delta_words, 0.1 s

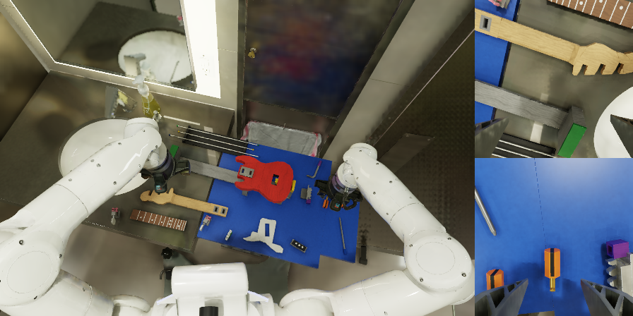R 339 1014 341, 0 100 0, -94 0 35, 38. L -201 881 381, 1 99 17, -100 3 -9, 85. Camera 1083, 1 90 44, 100 -1 0

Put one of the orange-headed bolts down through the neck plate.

R right 2 down 17 tipaway 0 close 1 L right 0 tipaway 0 open 1
